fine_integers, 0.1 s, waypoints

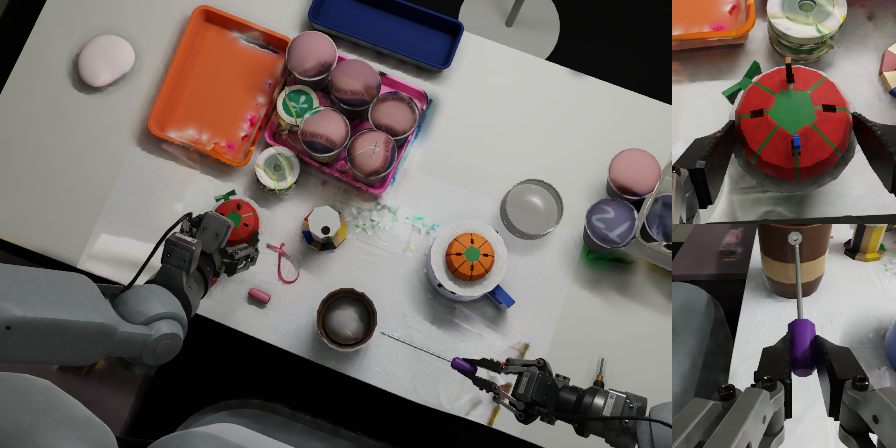R 245 -122 90, 2 88 -48, 100 -2 0, 18. L 322 279 57, 61 -3 -79, -4 -100 0, 72. Camera 141 41 1317, 19 7 -98, 36 -93 0
24508,-12166,8956,-15857,-15516,-9419,1766,32169,27853,5682,29610,-612,10067,7189

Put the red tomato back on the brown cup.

24561,-12212,9004,-15882,-15594,-9392,0,29311,21385,12682,28360,-4772,9657,3115
